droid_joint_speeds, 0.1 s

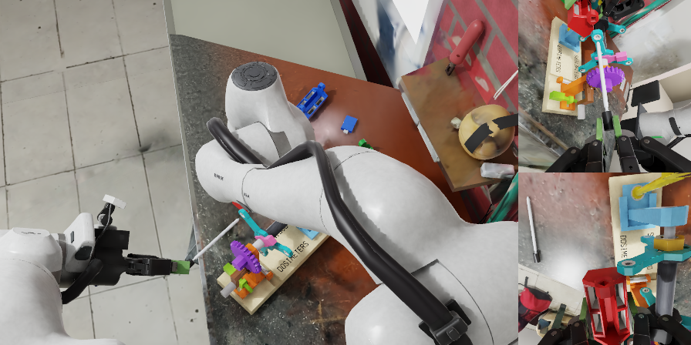R joints 33 14 -18 -117 7 129 70, 560 -70 179, -2 2 -100, -84 -54 0, 45. L joints -11 8 22 -137 -63 100 85, 432 96 198, -10 -89 -45, -50 -34 79, 13. Camera 2 62 1208, 50 -13 -86, -25 -97 0

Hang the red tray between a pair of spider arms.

[0.03, -0.07, 0.00, -0.15, -0.21, 0.14, -0.10, 0.94, 0.00, 0.07, 0.00, 0.04, -0.06, -0.04, 0.05, 1.00]
